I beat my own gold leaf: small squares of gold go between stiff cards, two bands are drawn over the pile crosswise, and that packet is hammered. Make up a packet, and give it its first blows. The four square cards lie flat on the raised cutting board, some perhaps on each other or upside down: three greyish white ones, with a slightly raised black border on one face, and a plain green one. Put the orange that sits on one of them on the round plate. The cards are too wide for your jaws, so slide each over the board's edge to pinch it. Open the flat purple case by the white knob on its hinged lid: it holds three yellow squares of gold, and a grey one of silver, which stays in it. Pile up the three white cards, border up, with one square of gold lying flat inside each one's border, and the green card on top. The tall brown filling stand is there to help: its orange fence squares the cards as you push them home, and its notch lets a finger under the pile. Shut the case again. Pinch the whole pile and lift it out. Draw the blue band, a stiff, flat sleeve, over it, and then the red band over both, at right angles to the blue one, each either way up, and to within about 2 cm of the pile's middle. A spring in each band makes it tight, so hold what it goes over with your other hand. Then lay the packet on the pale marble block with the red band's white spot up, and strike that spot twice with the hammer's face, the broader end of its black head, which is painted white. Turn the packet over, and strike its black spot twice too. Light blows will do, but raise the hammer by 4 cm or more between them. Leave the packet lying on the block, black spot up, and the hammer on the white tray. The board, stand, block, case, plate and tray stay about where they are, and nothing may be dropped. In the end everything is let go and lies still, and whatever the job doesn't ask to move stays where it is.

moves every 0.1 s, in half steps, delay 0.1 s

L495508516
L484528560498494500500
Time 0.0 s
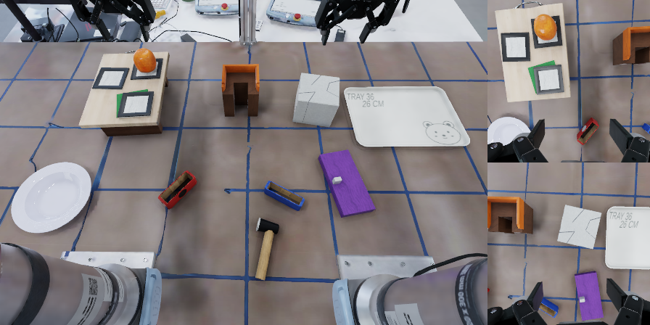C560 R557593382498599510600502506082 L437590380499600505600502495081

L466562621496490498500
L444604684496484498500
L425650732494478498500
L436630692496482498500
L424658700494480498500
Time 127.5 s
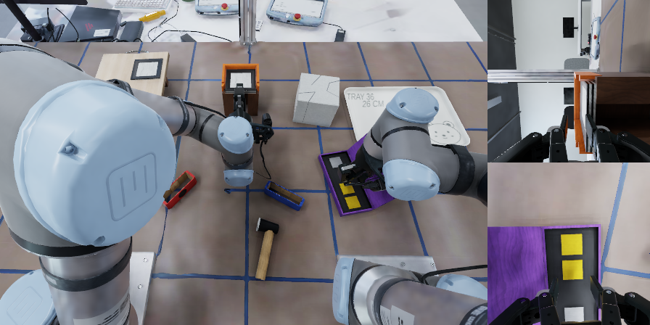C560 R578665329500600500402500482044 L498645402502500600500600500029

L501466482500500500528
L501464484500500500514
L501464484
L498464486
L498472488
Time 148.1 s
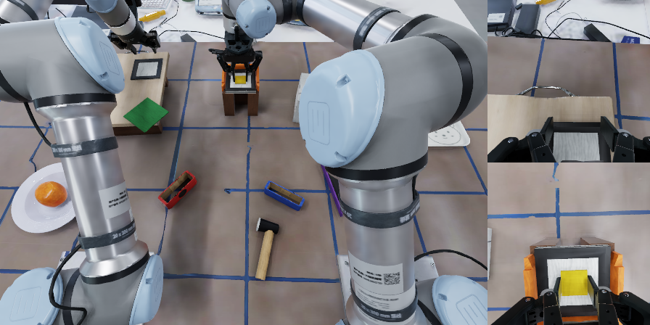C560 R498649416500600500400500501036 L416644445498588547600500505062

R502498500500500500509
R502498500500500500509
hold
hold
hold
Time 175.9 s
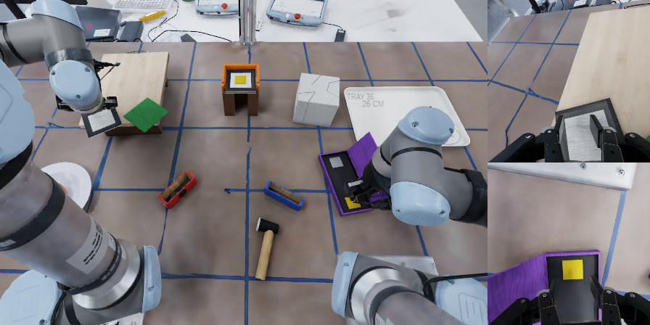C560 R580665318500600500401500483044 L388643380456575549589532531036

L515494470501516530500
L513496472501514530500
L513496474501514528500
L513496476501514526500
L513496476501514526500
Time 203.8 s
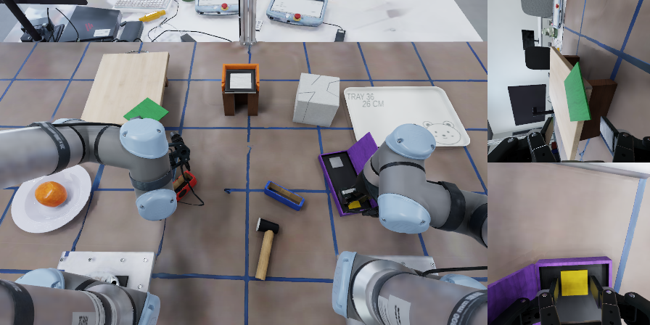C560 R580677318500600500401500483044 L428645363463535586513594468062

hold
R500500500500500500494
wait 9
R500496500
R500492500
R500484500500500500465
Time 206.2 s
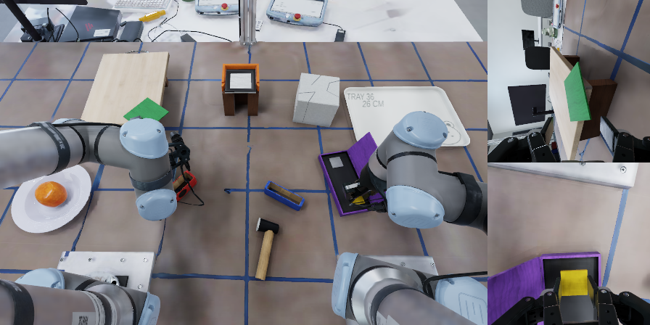C560 R579668317500600500401500483035 L428645363463535586513594468062

R498488502
R498492502
R500496502
hold
hold
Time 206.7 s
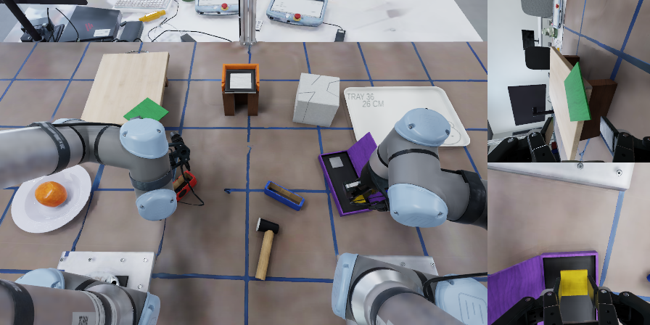C560 R579666317500600500401500483035 L428645363463535586513594468062

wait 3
R500496504
R499488518
R497472542
R492456570500502500490
R487440602500504500490
R478426631
R467414659500506500490
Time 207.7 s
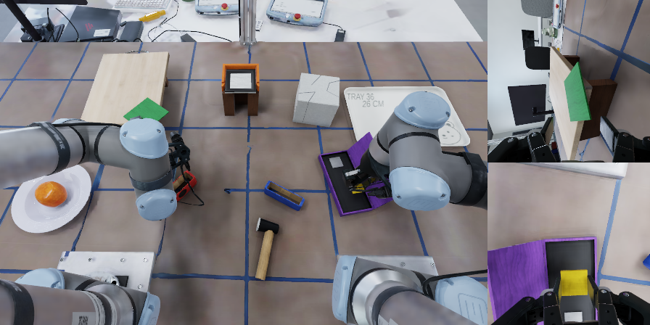C560 R578661325500600500401500484035 L428645363463535586513594468062

R452408685500508500490
R435406704500510500490
R415408719500510500490
R393414729498510500490
R410438677498508500490
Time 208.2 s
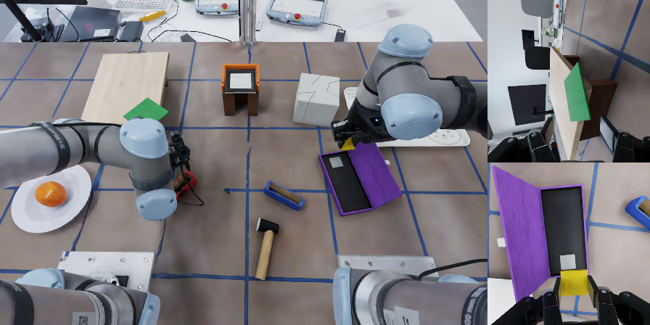C560 R571647353500600501401500488035 L428645363463535586513594468062

R392446677498508500490
R374454678500508500490
R348460687500510500490
R322468690500510500490
R355480645500508500490
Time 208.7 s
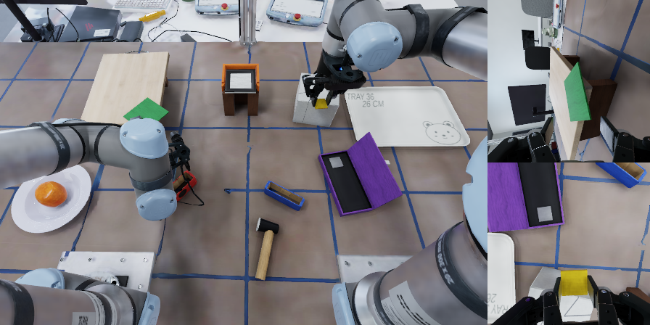C560 R553638382500600500400500492035 L428645363463535586513594468062

R344488635500508500490
R336498623500508500490
R320504618500508500490
R310512608500508500490
R313518594498508500490
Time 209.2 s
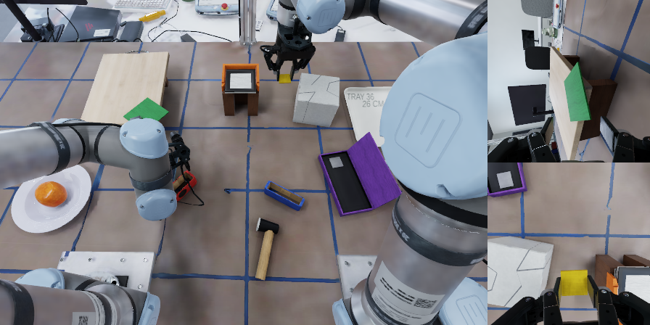C560 R529635403500600501400500497035 L428645363463535586513594468062

R326522574498508500490
R346524557498506500490
R373524540
R407520527
R439516516
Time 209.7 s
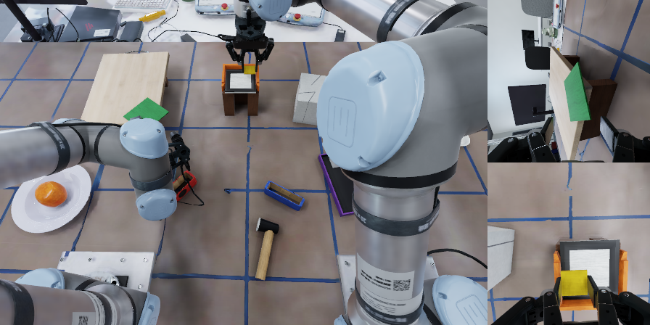C560 R504638414500600500400500500035 L428645363463535586513594468062

R466510509
R482508503
R492506502
R496506500
R498504500
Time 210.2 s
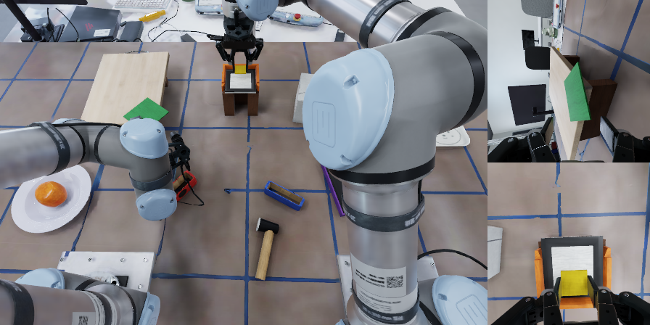C560 R498639416500600500400500501035 L428645363463535586513594468062

R500504500
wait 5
R502504500
R502510500
R502520500
R502528502
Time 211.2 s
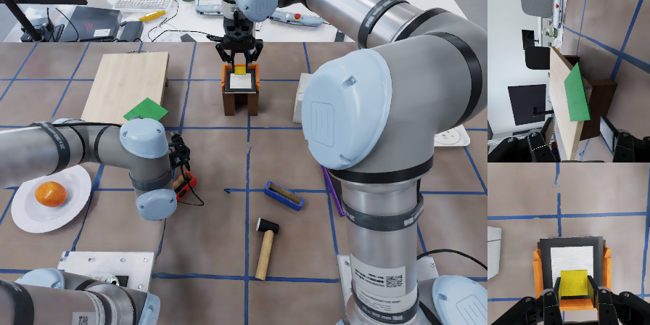C560 R498640416500600500400500501035 L428645363463535586513594468062

R500534502
R500538502
R500534502
R500530500
R500524500
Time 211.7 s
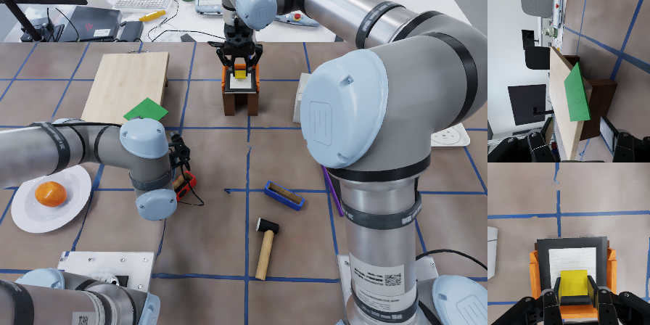C560 R498644416500600500400500501035 L428645363463535586513594468062

R500520500
R500514500
R500512500
R500508500
R500506500
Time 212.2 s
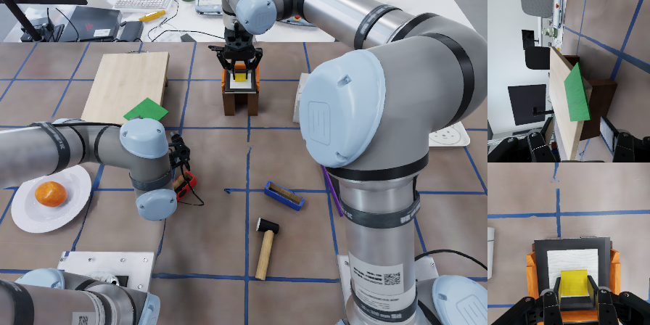C560 R498647416500600500400500501035 L428645363463535586513594468062

R500504500500502500514
R500502500500502500509
R500502500500502500509
R500500500500500500509
R500500500500500500509
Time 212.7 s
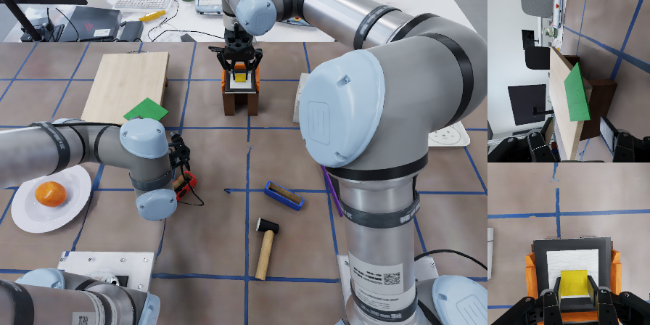C560 R498647416500600500400500501041 L428645363463535586513594468062

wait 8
R500496500
R500494500
R500484500
R500476500
R500466500
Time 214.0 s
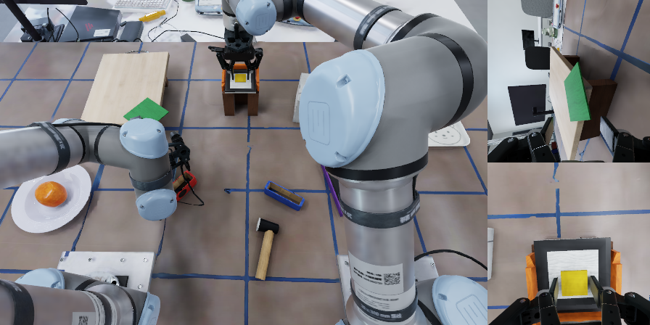C560 R498647416500600499400500501044 L428645363463535586513594468062

R500458500
R500452502
R500450502
R500450502
R500452502
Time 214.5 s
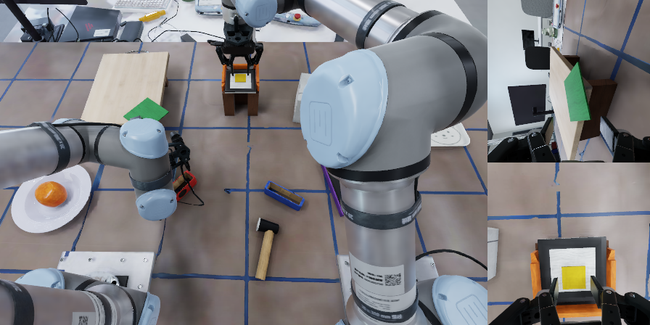C560 R498642416500600499400500501044 L428645363463535586513594468062

R500458500
R500466500
R500474500
R500482500
R500486502
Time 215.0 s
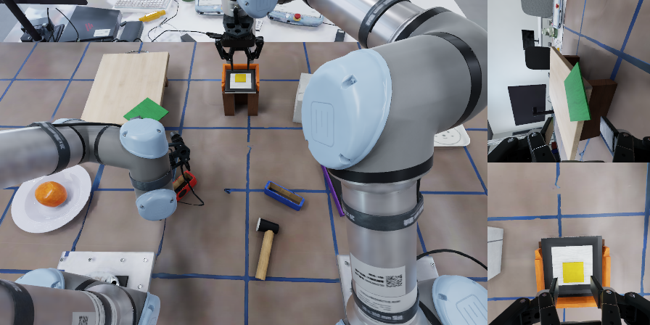C560 R498638416500600499400500501044 L428645363463535586513594468062

R500490502
R500490502
R500492500
R500494500
hold
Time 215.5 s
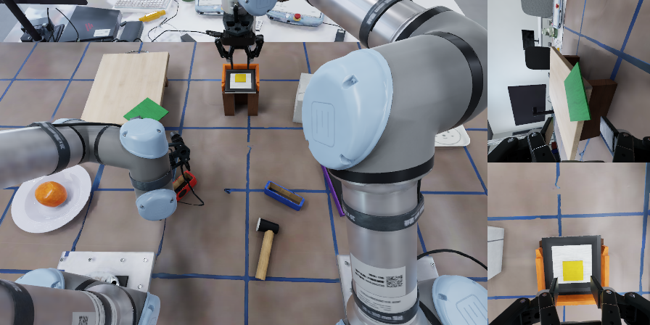C560 R498636416500600500400500501044 L428645363463535586513594468062

hold
hold
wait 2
R554506496490508500500
R671506479470524501500
R776504451448540506500
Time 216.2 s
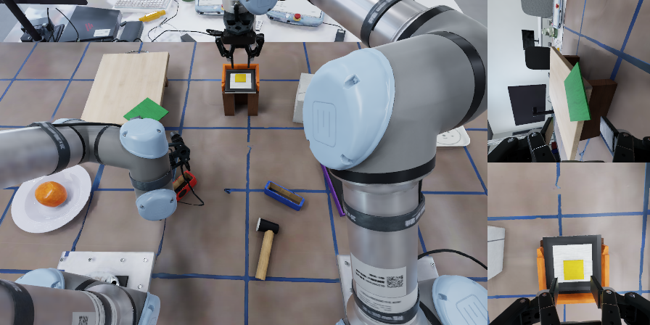C560 R500636416500600499400500502044 L428645363463535586513594468062

R750502454452536506500
R736496444454536509500
R656496455468526507500
R597496469480516505500
R553498482488510504500
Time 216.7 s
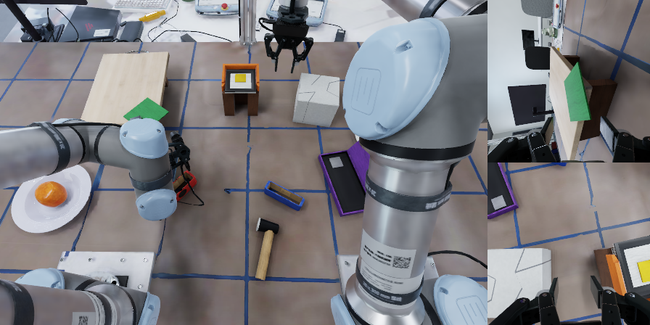C560 R534636410495597477402500519044 L428645363463535586513594468062

R524500489494504502500
R512500494
R504500496
hold
hold
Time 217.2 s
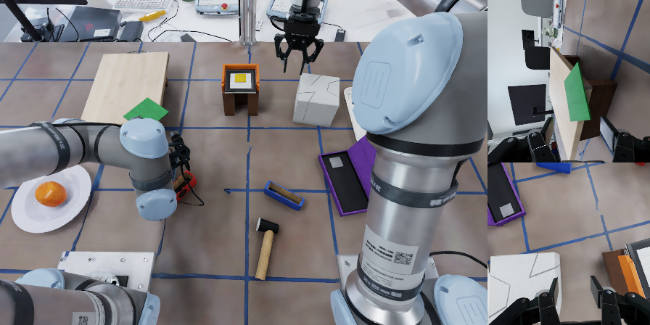C560 R539636408493596474403499522044 L428645363463535586513594468062

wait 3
R512504498498502500500
R548514488494510502500
R601530471484522505500
R662546445474536511500
R715560413463550517500
R681550422470544515500
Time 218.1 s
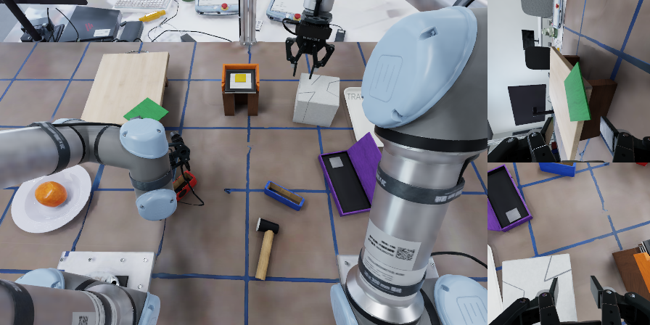C560 R549639405489594469405499530044 L428645363463535586513594468062

R702554392463554521500
R713554361459564527500
R670542381467552523500
R679544352463564531500
R672540327463572537500
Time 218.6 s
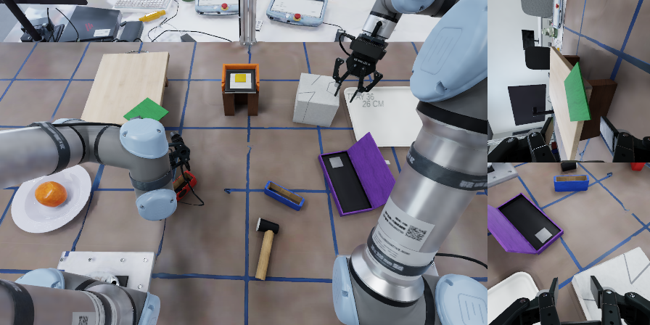C560 R579647389469585457417498556044 L428645363463535586513594468062

R633530358471560531500
R625528338469570535500
R608520329469574539500
R594516319469582543500
R574510324473584545500
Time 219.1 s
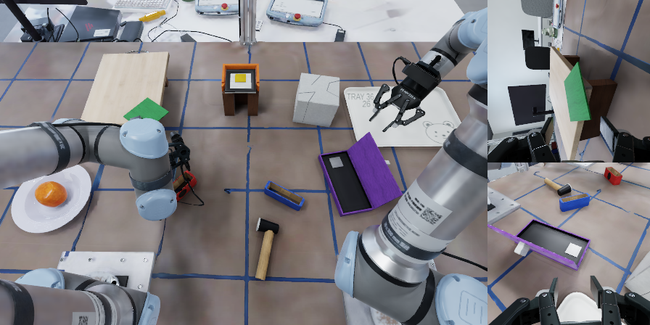C560 R601652365440569460442497581044 L428645363463535586513594468062

R551504344477578543500
R532498373483568537500
R517496408487550530500
R508496442491534520500
R503498468496520512500
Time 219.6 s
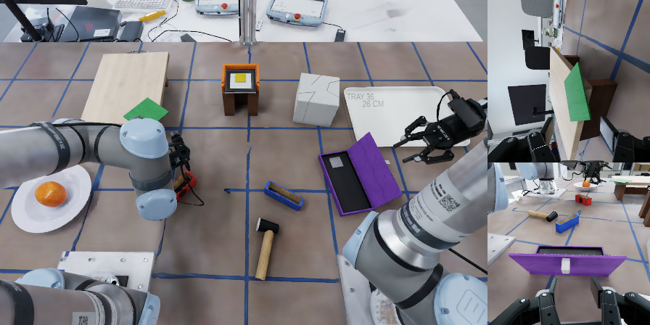C560 R609653343416551480476499597044 L428645363463535586513594468062

R503498484498510506500
R502500494
hold
hold
hold
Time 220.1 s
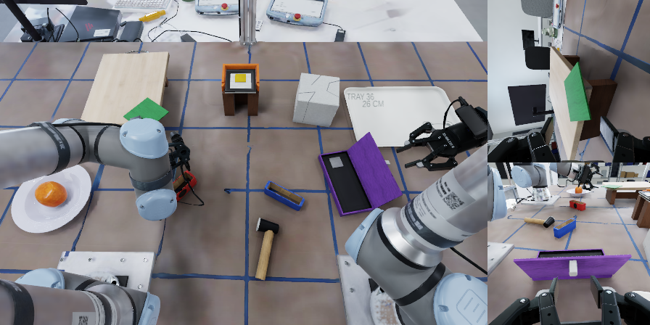C560 R609652340413547485483499598044 L428645363463535586513594468062

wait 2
R498502500500500500492
R494502500500500500492
R488506498500500500492
R482510497
R478512497
R474514497
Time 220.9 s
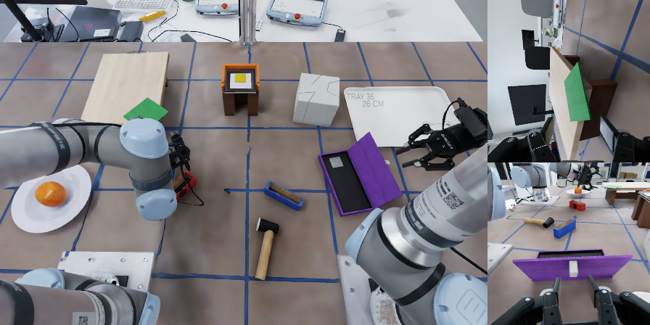C560 R608653340413547485483499599036 L428645363463535586513594468062

R472514497
R470516497
R468518495
R466518495
R468516495
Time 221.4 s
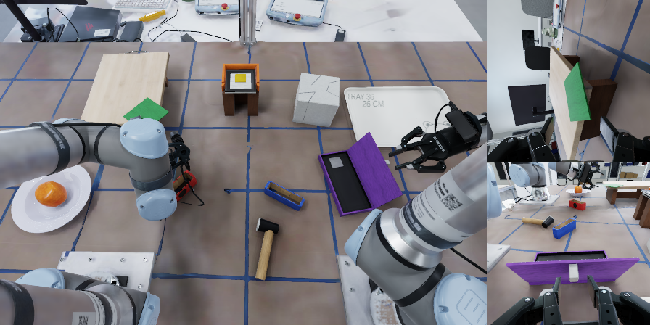C560 R604655339413547485483499599036 L428645363463535586513594468062

R470514495
R478510497
R484508497
R490506500
R494504500
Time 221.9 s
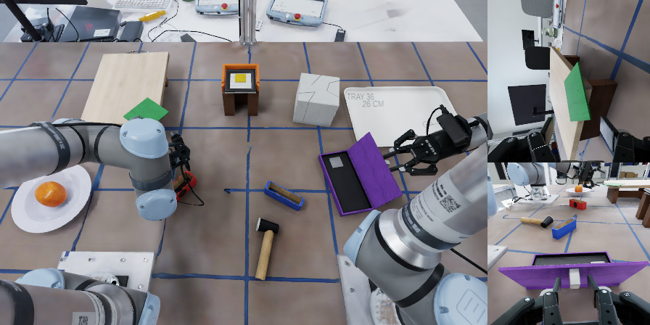C560 R600657339413547485483499599036 L428645363463535586513594468062

R496502500500500500464
R498500500500500500464
R498500500500500500464
hold
R500500500500500500472
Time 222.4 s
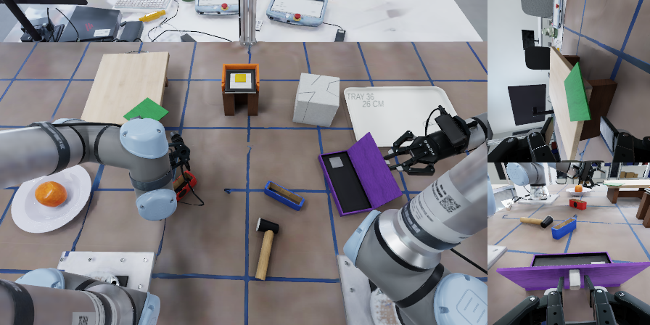C560 R600658338413547485483499599021 L428645363463535586513594468062

R500500500500500500486
R500500500500500500486
R500500500500500500486
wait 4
R498498500500500496490
R496496500502500492490
R490492500503500482490
R484490497505500472490
R476486495507500462490
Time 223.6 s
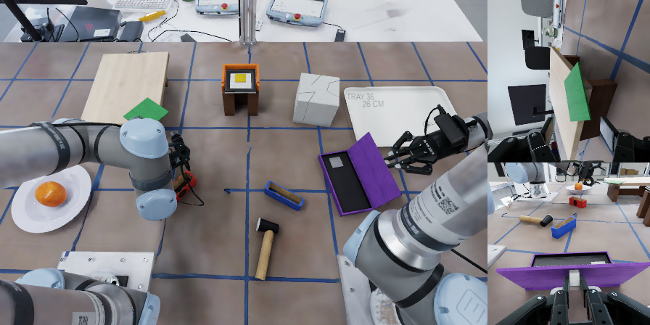C560 R599657338414550485483499599015 L428645363463535586513594468062

R472484495508500452490
R466484493510500448490
R464486493510500444490
R462488493510500442490
R462490493510500440490
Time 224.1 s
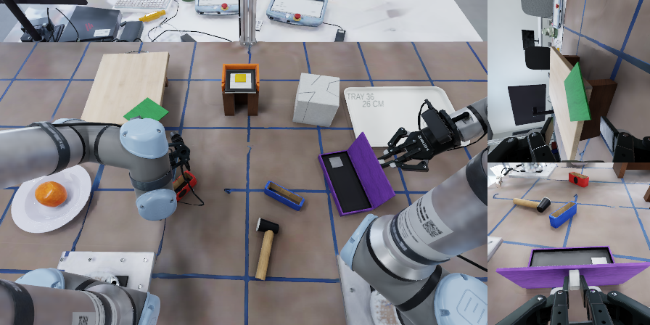C560 R594655338429569488483499598015 L428645363463535586513594468062

R460492493510500440490
R460494493510500440490
R460496493510500440490
R460500491510500440490
R460502491512500440490
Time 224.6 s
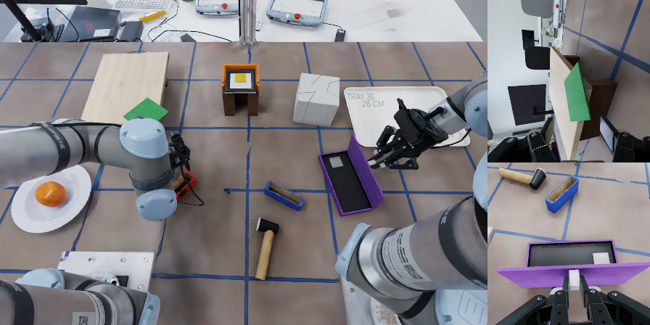C560 R588654337453588491482500598015 L428645363463535586513594468062

R462506493512500440490
R462508493512500440490
R462510495512500440490
R464512495512500440490
R464514495512502440490
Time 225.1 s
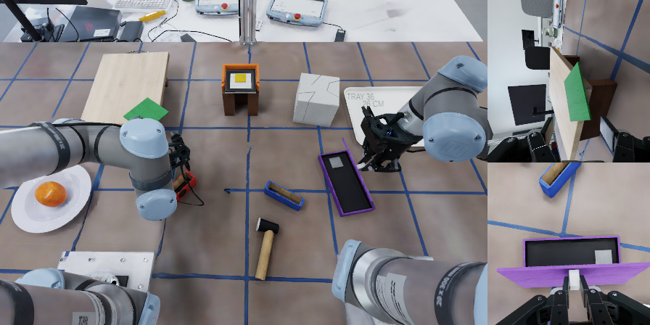C560 R582656335483598496482501598015 L428645363463535586513594468062

R466516495512502440490
R466520495512502440490
R468522495512500440490
R468526495512500440490
R470528495512500440490
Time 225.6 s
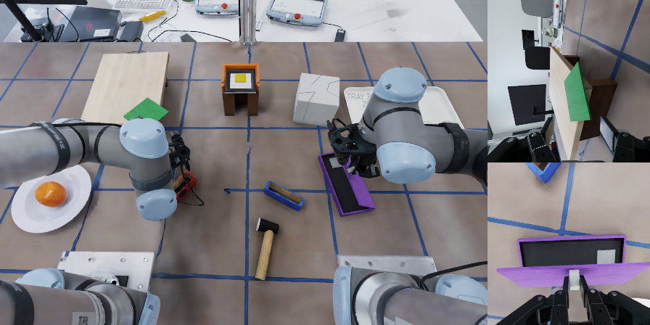C560 R577658334514599502482501598015 L428645363463535586513594468062

R472530495512500440490
R474532497512500440490
R476532497512500440490
R478534497512500440490
R480536497512500440490
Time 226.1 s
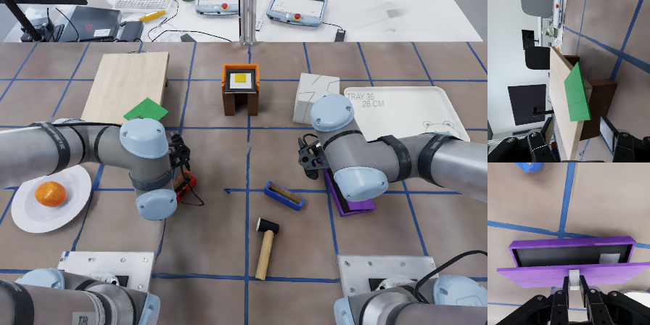C560 R573663334544590507483501598015 L428645363463535586513594468062

R484534499510500444490
R486532500510498448490
R490528502507498458490
R492522502507498464490
R494516502505500476490
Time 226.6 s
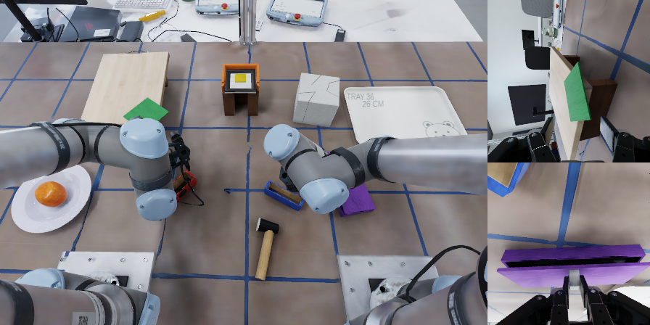C560 R570668333566574511483501598015 L428645363463535586513594468062

R496510502502500486490
R498504502502500492490
hold
R500500502500500498521
R500500502500500498521
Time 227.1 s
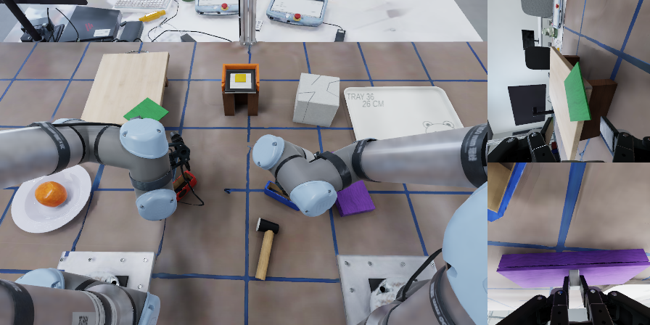C560 R570670333572568512483500598015 L428645363463535586513594468062

R500500502500500500521
R500500502500500500521
R500500500500500500519
hold
hold
